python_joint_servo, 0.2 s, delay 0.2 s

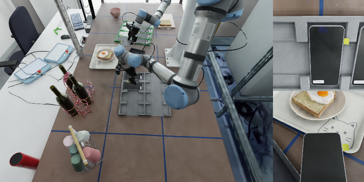R joints 29 -65 95 -57 90 44, 489 -142 75, 40 23 -89, 48 -88 -1, 76. L joints -48 -107 -101 -81 -135 -42, 410 382 98, -32 0 -95, 0 -100 0, 88. Camera 369 1127 995, 3 -58 -82, -100 -4 -1
right.servo_j([0.504, -1.140, 1.652, -0.999, 1.567, 0.771])
right.gripper.move(0.076)
left.servo_j([-0.838, -1.876, -1.760, -1.413, -2.354, -0.739])
left.gripper.move(0.088)

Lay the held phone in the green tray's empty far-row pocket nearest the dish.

right.servo_j([0.576, -1.363, 1.751, -1.044, 1.479, 1.137])
right.gripper.move(0.035)
left.servo_j([-0.837, -1.877, -1.760, -1.410, -2.351, -0.731])
